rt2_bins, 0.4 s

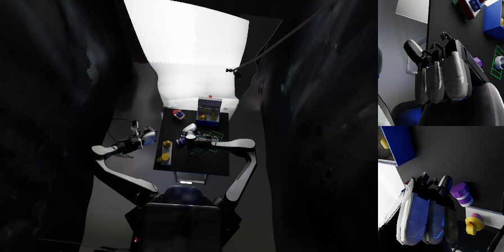R 395 -20 99, -18 13 -98, -98 -11 17, 72, tips 38 121 70, 41 22 77, 23 74 5, 38 72 -9, 49 71 -26. L 457 318 104, 45 41 -79, 28 -91 -31, 30, tips 34 -100 74, 34 -44 76, 17 -76 7, 31 -76 -4, 42 -80 -24. Camera -171 -5 1272, 51 2 -86, 4 -100 0

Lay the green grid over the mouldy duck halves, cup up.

0 161 55 108 63 104 74 41 128 128 128 128 128 128 128 128 128 128 128 128 128 128 128 128 128 128 128 128 128 157 128 128 128 128 128 128 128 128 128 128 128 128 128 128 128
